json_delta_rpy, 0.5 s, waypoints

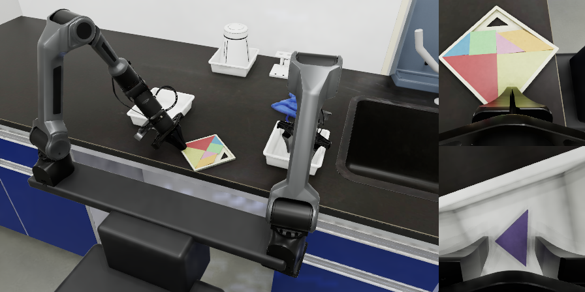R 375 -253 20, 1 1 -100, 28 96 1, 61. L 265 85 23, 4 -59 -81, -100 -1 -4, 0. Camera -515 -365 730, 72 30 -62, 39 -92 0

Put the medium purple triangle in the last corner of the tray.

{"right": {"position": {"x": -4.7, "y": -0.1, "z": -5.6}, "rotation": {"roll": -0.1, "pitch": 0.8, "yaw": 0.0}}, "left": {"position": {"x": -1.4, "y": 1.4, "z": -3.9}, "rotation": {"roll": 0.7, "pitch": 0.6, "yaw": -0.2}}}
